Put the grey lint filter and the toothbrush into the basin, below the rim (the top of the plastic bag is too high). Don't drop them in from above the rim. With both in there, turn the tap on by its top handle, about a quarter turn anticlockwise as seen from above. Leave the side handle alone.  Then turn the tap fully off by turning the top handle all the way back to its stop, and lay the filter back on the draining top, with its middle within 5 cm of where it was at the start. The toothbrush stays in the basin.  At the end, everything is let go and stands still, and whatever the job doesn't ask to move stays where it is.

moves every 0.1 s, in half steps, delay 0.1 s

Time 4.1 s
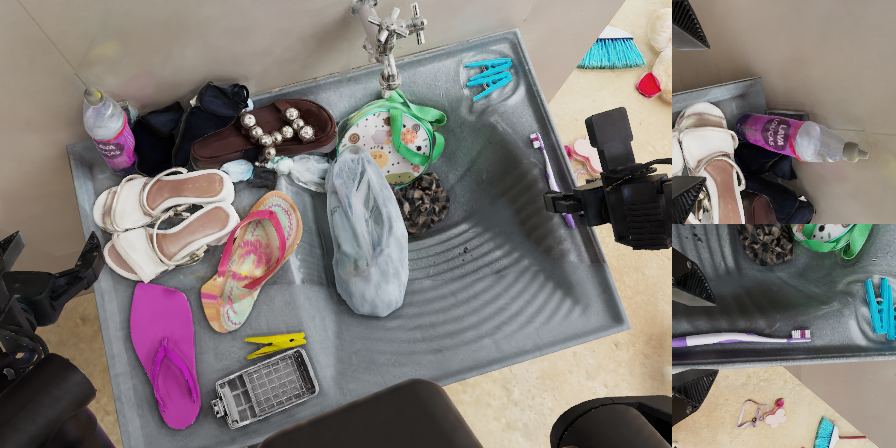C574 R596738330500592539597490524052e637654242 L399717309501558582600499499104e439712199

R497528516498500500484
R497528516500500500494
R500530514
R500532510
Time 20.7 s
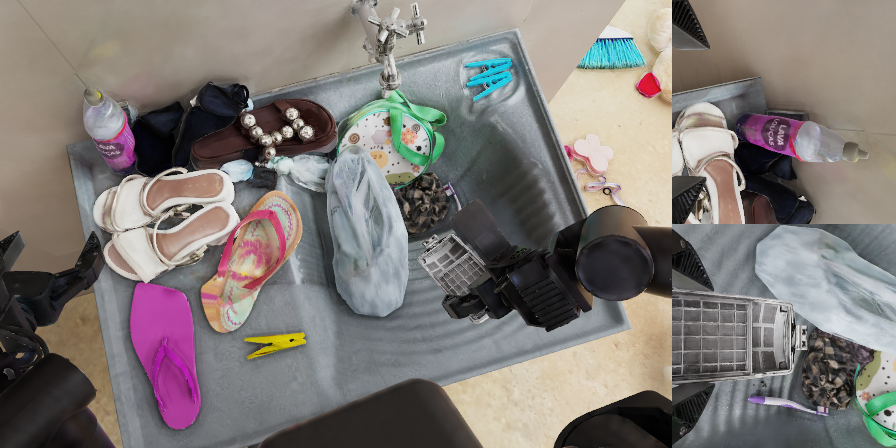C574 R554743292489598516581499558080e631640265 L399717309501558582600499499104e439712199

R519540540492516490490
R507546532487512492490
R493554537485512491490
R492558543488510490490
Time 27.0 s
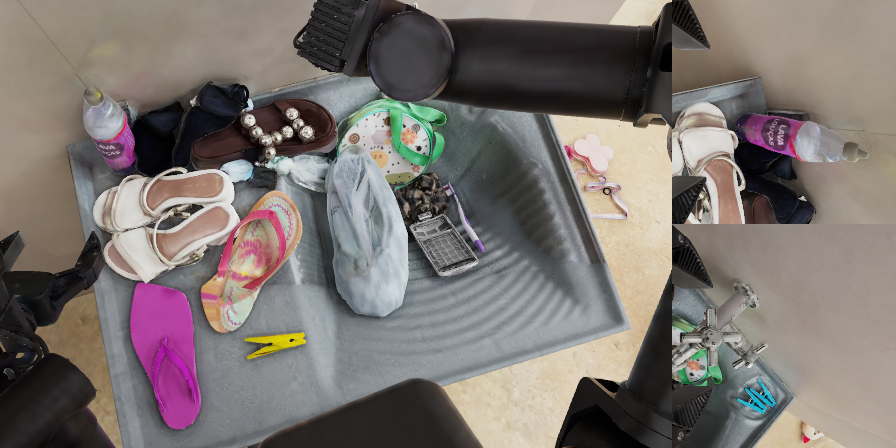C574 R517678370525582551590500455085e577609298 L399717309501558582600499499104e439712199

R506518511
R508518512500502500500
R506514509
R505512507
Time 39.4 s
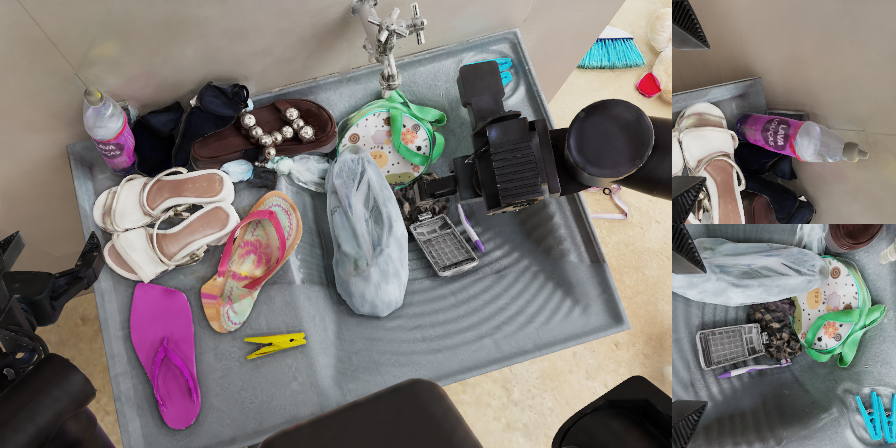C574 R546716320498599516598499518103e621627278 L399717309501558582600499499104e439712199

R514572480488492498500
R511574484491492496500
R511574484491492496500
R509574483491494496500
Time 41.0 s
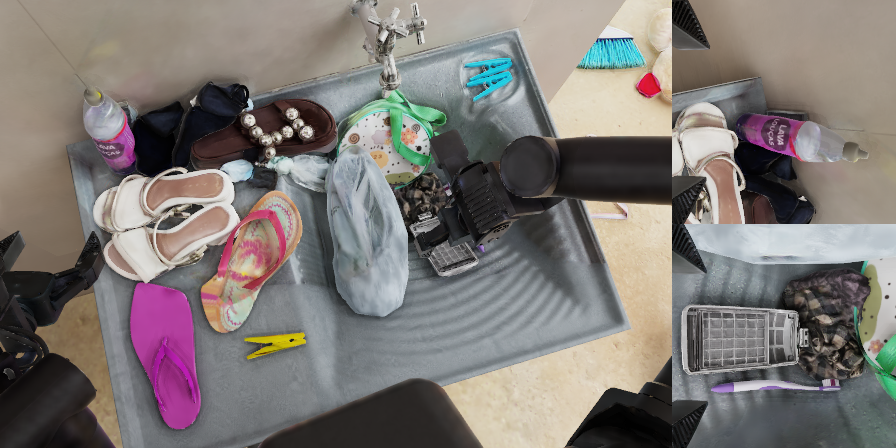C574 R551761313501600497594500534103e606638292 L399717309501558582600499499104e439712199

R502516498
R502516498
R503516496498498498500
R502516498
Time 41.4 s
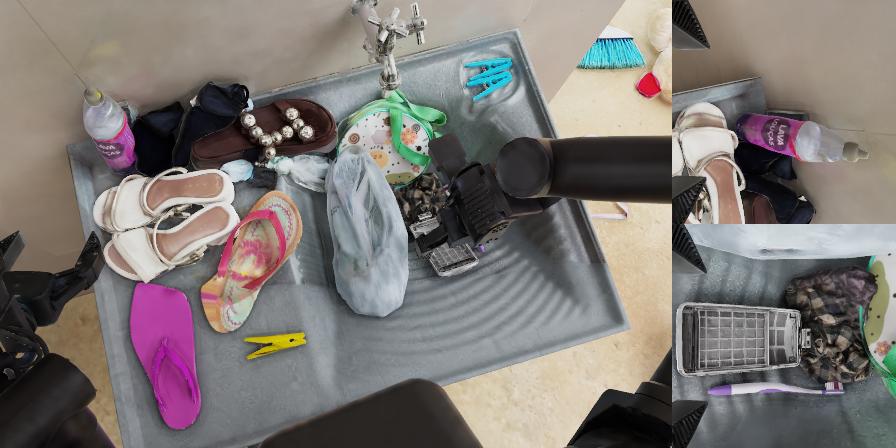C574 R552764313502600496594500535103e605639293 L399717309501558582600499499104e439712199

R500510498
R500504498
hold
hold
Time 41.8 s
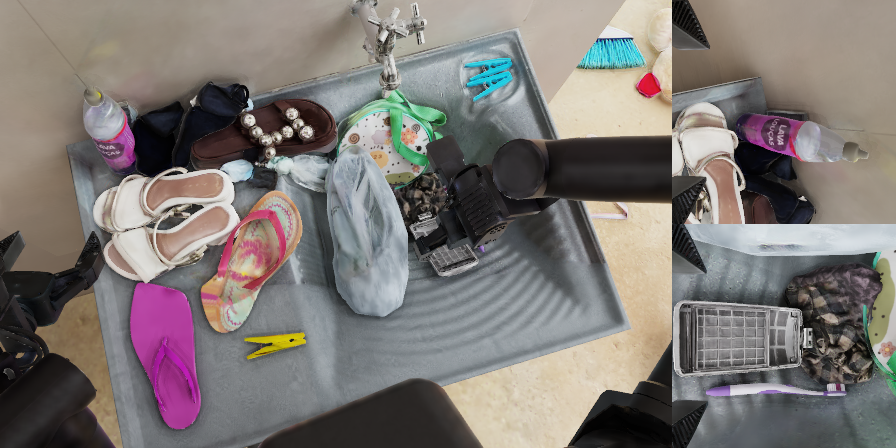C574 R552765313502600495594499535103e603641294 L399717309501558582600499499104e439712199

R498530510499502504500
R497558518499506506500
R503556509
R503544496
R501534494
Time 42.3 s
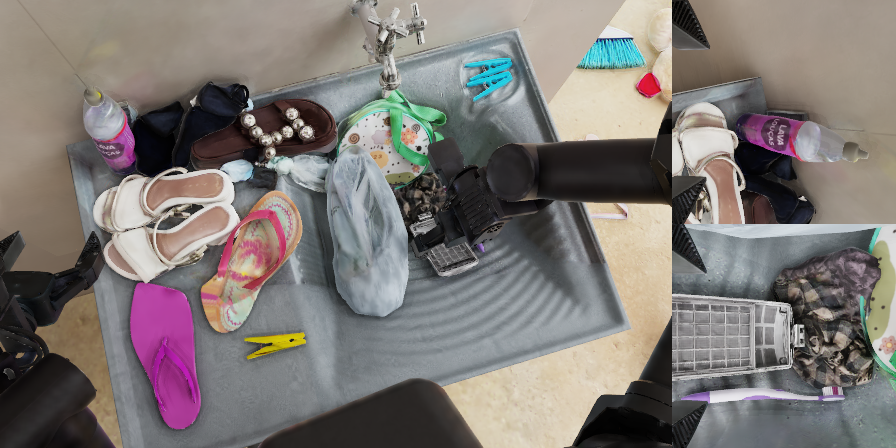C574 R551774315499600495594502533103e600644296 L399717309501558582600499499104e439712199

R501528492
R501518494
R503510494
R502504498500500500460
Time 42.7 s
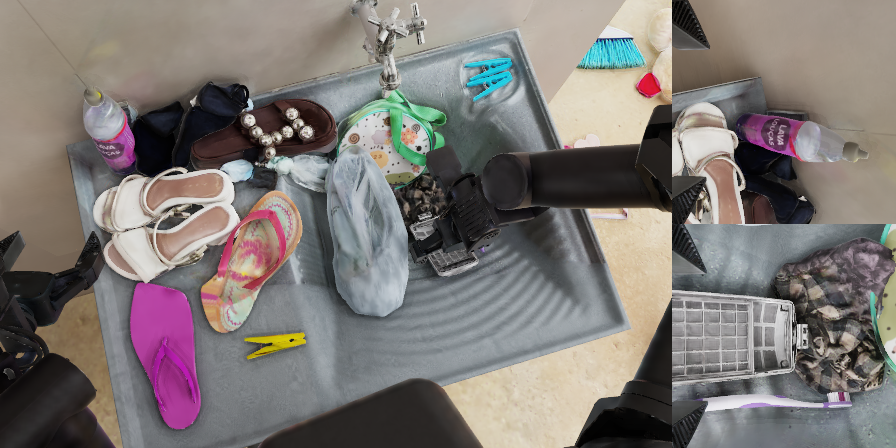C574 R552779314500600495594502533103e599647296 L399717309501558582600499499104e439712199

R500502500500500500460
R500502500500500500460
R500502500500500500466
R500502500500500500470
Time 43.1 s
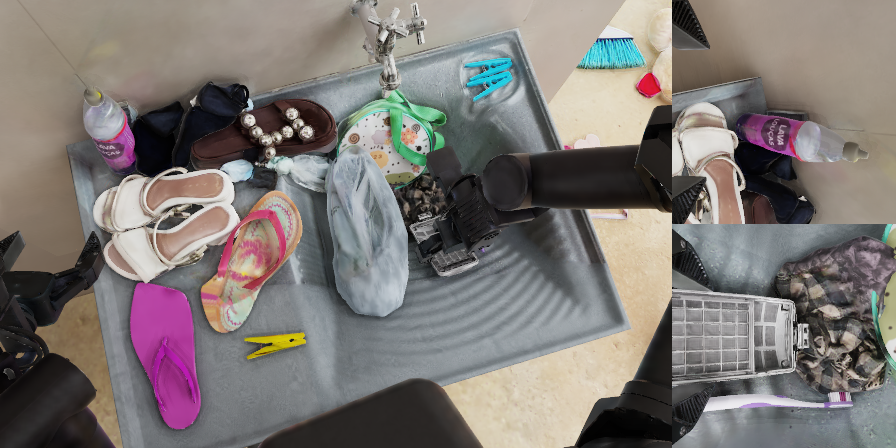C574 R552779314500600495594502533080e599647296 L399717309501558582600499499104e439712199

R500502500500500500470
R500500500500500500470
R501478496
R501456494
R501442496
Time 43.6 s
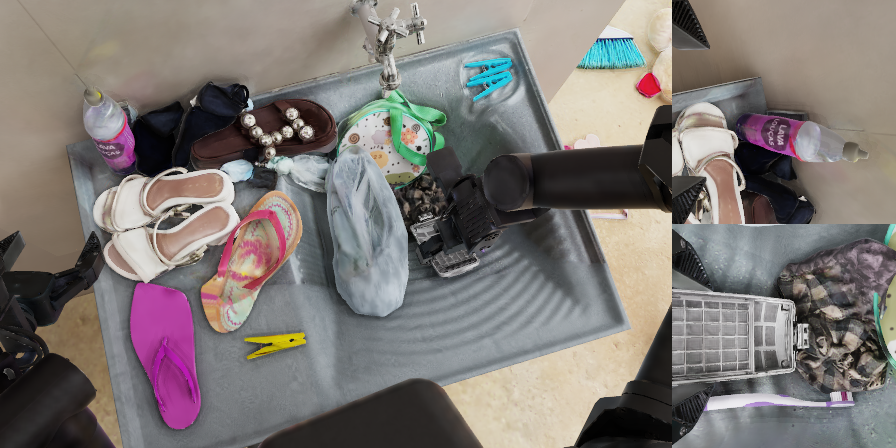C574 R552777313500600495594502533080e600646296 L399717309501558582600499499104e439712199

R500440498
R498464500
R497486504
hold
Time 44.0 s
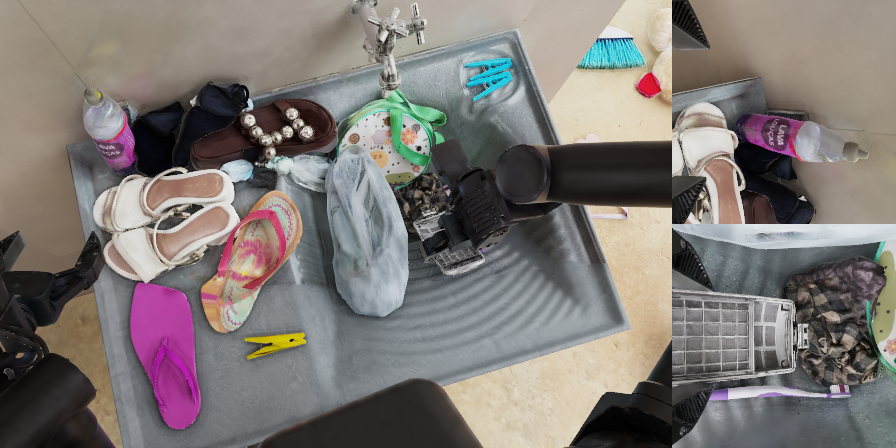C574 R552769312500600495594502533080e607641292 L399717309501558582600499499104e439712199

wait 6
R509464473509492504490
R518426444521484508490
R511412429522480512490
R502410429522478512490
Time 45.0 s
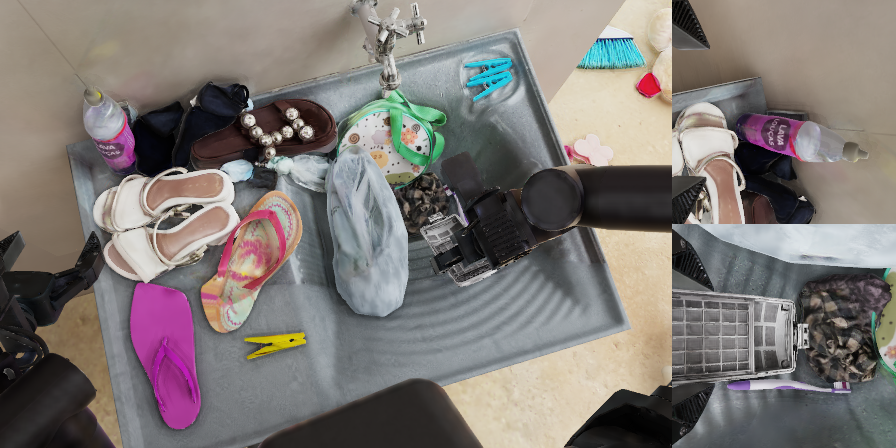C574 R555757303496600507590501543080e619639280 L399717309501558582600499499104e439712199

R488420431520474512490
R473430434520472514490
R461448444516470513490
R452462449510470512490
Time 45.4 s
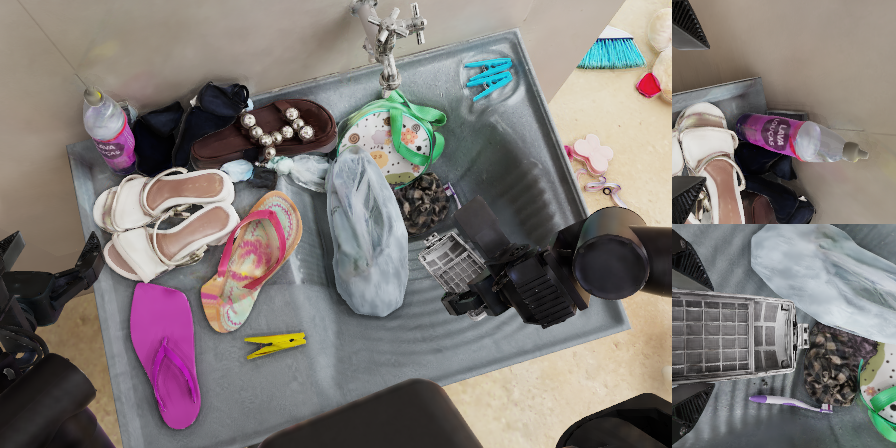C574 R552743290485597518579500561080e632641263 L399717309501558582600499499104e439712199

R465476467506480509490
R460486473505480507490
R446488470505472507490
R455492470503476507490
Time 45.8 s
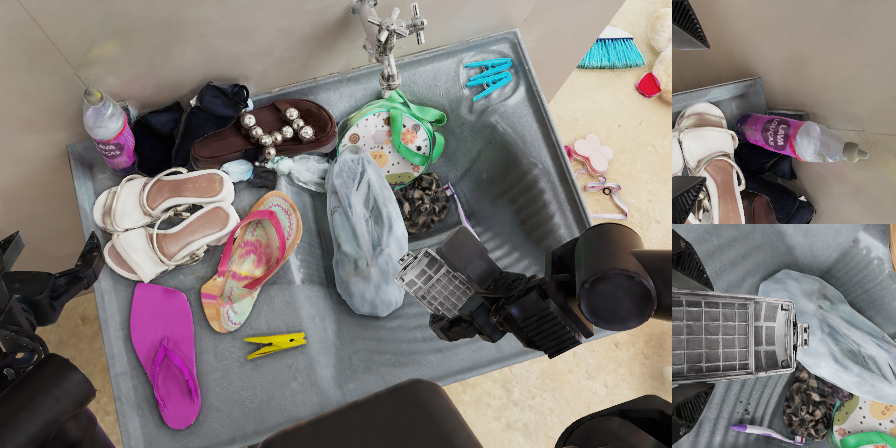C574 R544739284477595520569501572080e632641262 L399717309501558582600499499104e439712199

R454498474503478507490
R441502469501472506490
R449502469499474504490
R448502472501474504490
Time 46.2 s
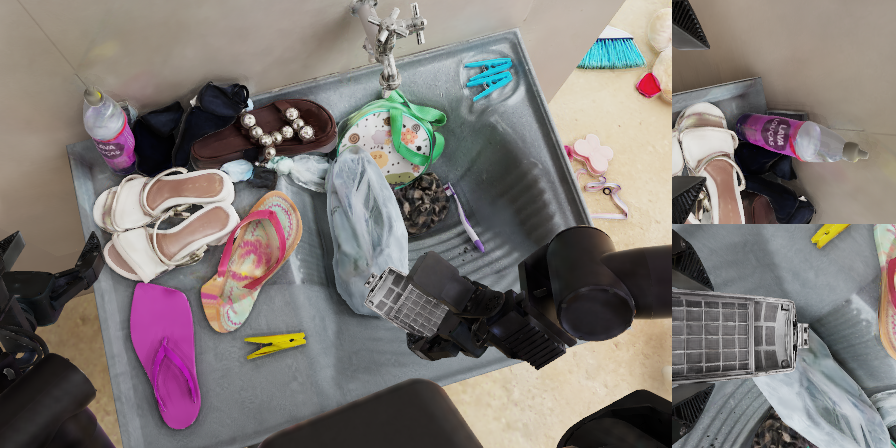C574 R532738278469594516554503584080e625638273 L399717309501558582600499499104e439712199

R438502471503472507490
R450502473501476506490
R448502470501474506490
R438502473503472507490
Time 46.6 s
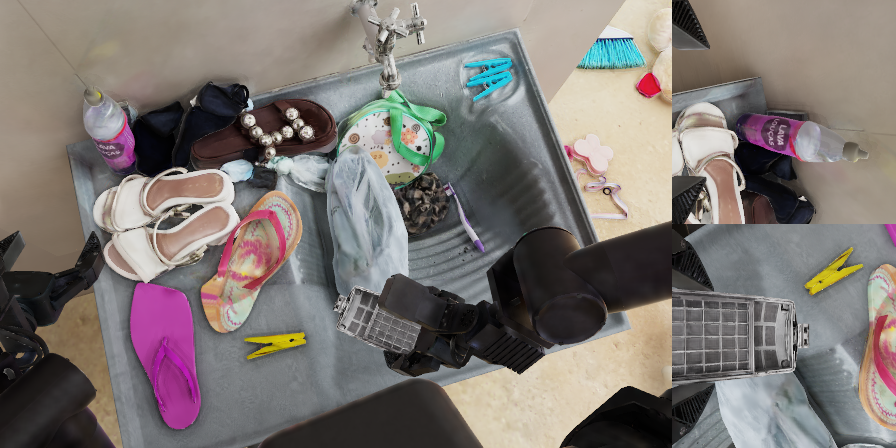C574 R521738273462592511537504593080e616636284 L399717309501558582600499499104e439712199

R448502474501476504490
R448502474501476506490
R438502473503472509490
R447502476503476507490
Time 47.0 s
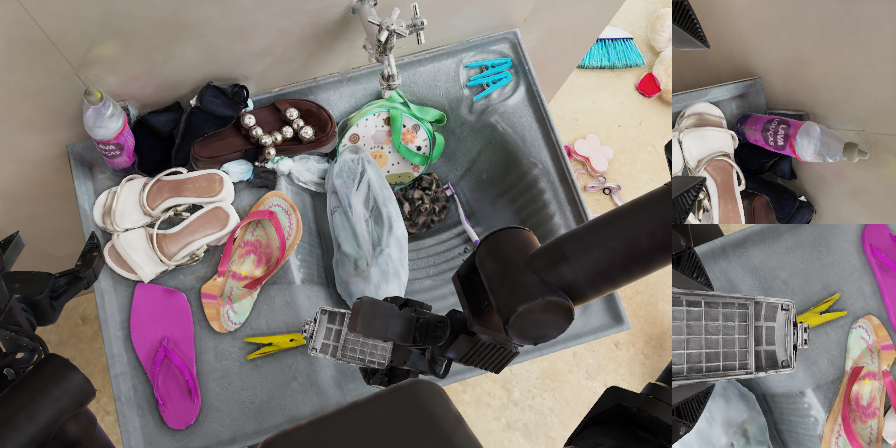C574 R511738268457590506521504598080e605636293 L399717309501558582600499499104e439712199

R446500474503474505490
R436500470503470507490
R445500476501476506490
R447502476501478506490
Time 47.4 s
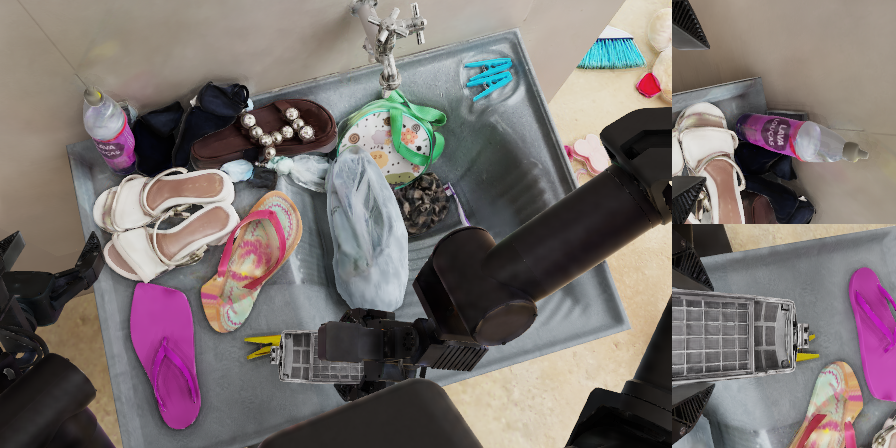C574 R498738262453588498501503600080e591636300 L399717309501558582600499499104e439712199

R436500472503472509490
R445500476503476507490
R445506478503476507490
R440512473501474506490
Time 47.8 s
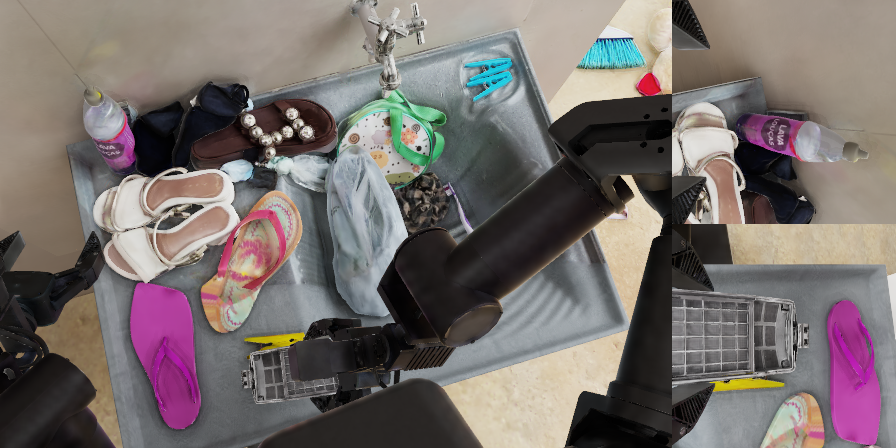C574 R487739257449586491482500598080e579637303 L399717309501558582600499499104e439712199

R444514474501476504490
R460524483501486504490
R477532490502494502490e478536500
R490534490e486536500
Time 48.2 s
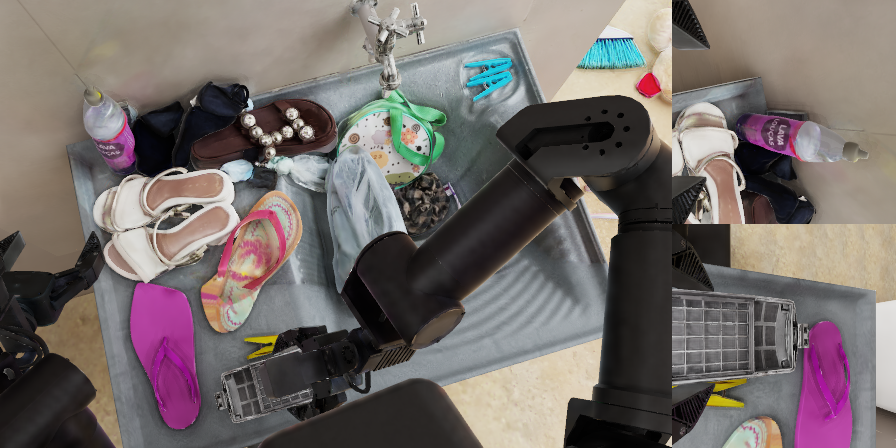C574 R479742255449585486472498596080e570640305 L399717309501558582600499499104e439712199

R488526490498498502490
R489520494
R493518495500498500490
R493516493
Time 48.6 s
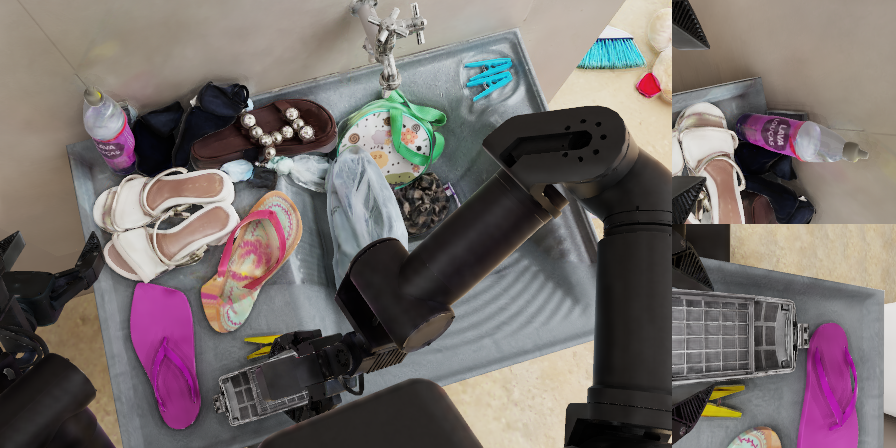C574 R477747254448584485471499596080e568645305 L399717309501558582600499499104e439712199

R493516495
R495516495500498500490
R495514495
R495510495
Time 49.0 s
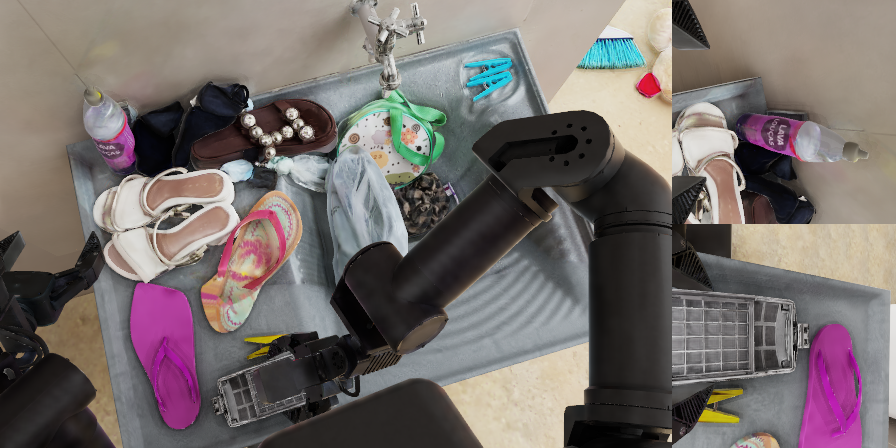C574 R476750253449585485470498595080e566647304 L399717309501558582600499499104e439712199

R497504495498498502514
R499502496498498502511
R500502500500500500509
hold
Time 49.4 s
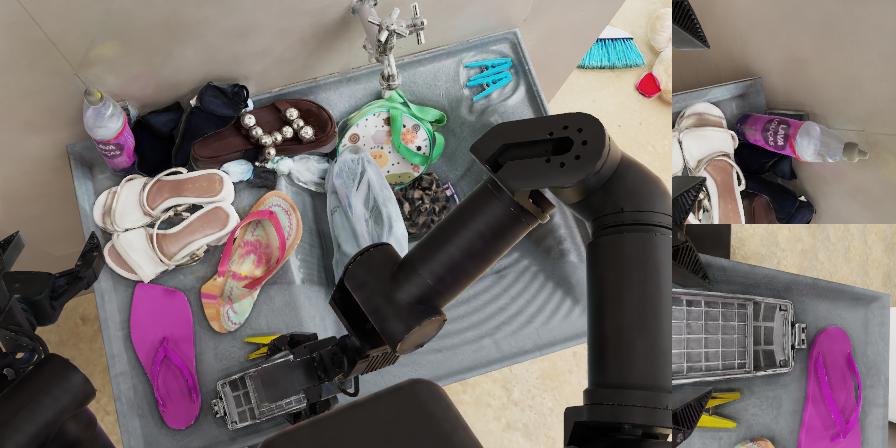C574 R476751253448584484469499595088e566647304 L399717309501558582600499499104e439712199

hold
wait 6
R504462501
R508424503
R512402514
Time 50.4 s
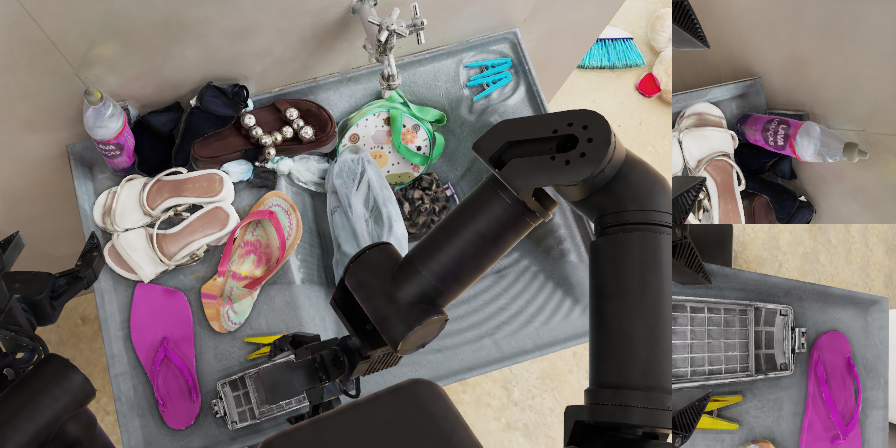C574 R477744252449585483469500595090e568643304 L399717309501558582600499499104e439712199

R522404516
R527408517
R527408517
R516444515
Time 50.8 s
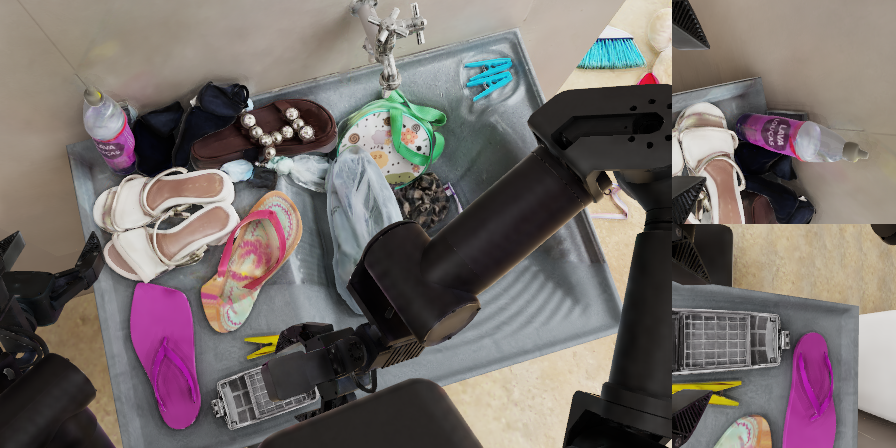C574 R482728253449585483469500595090e575631304 L399717309501558582600499499104e439712199

R500478510
R500496502
hold
hold
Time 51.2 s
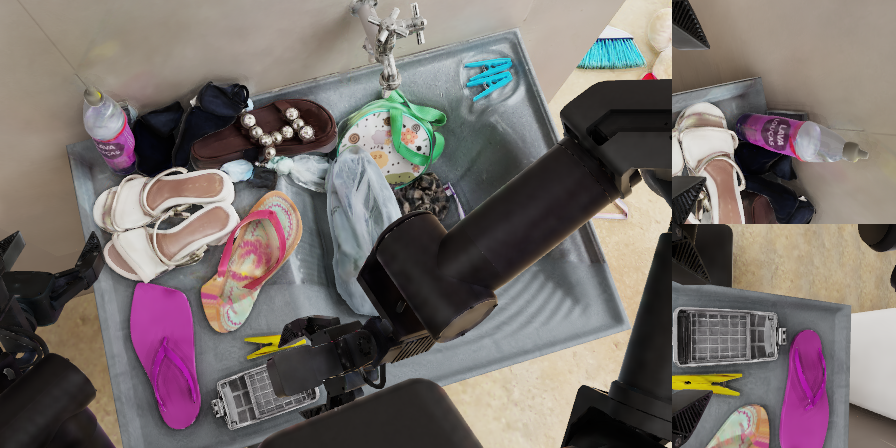C574 R483724255449584484469499595090e579627303 L399717309501558582600499499104e439712199

hold
hold
hold
hold
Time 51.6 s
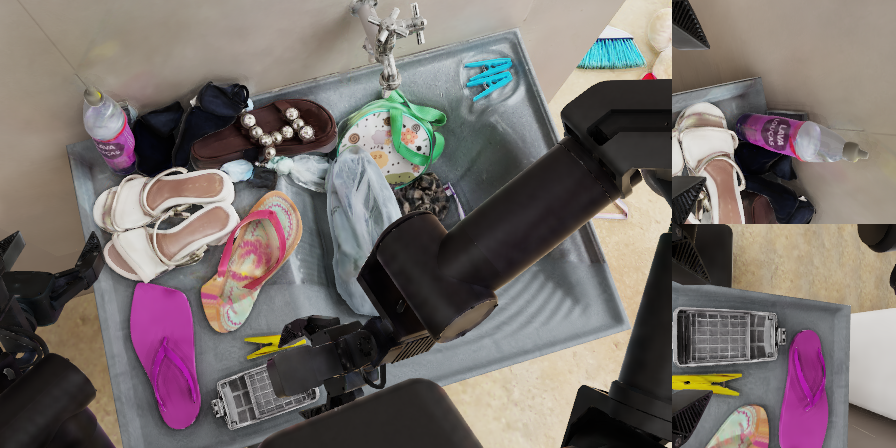C574 R483723255448584484469499595090e579627303 L399717309501558582600499499104e439712199

hold
hold
hold
hold
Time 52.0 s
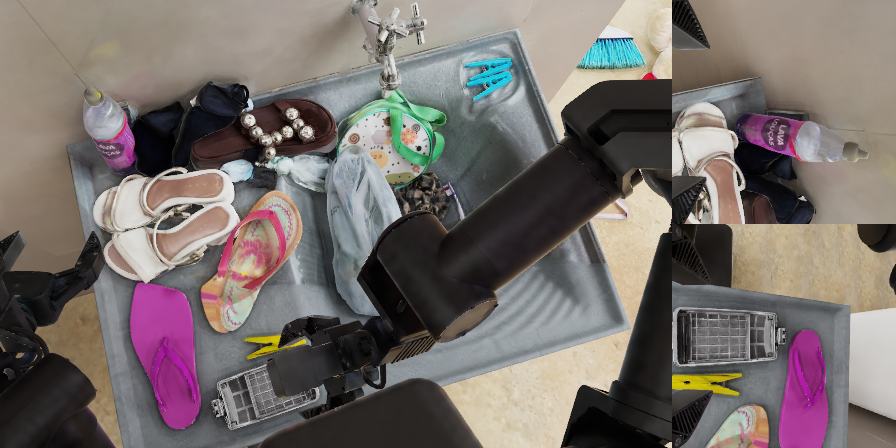C574 R483723255448584484469499595090e579627303 L399717309501558582600499499104e439712199

hold
hold
hold
hold
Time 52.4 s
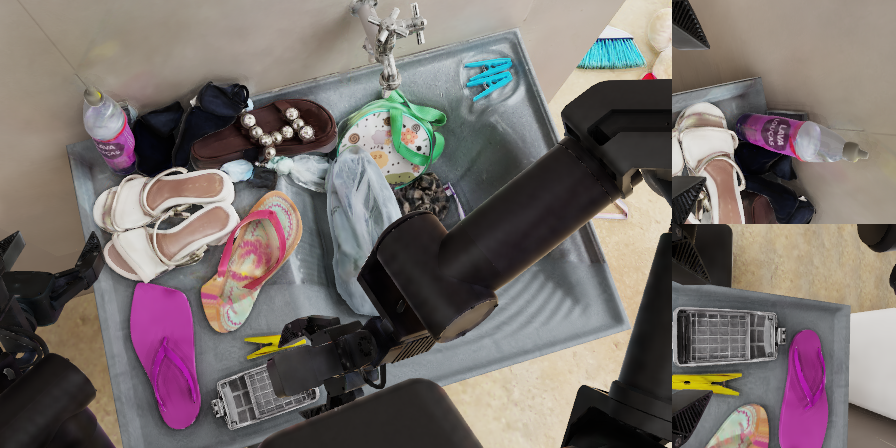C574 R483723255448584484469499595090e579627303 L399717309501558582600499499104e439712199

done
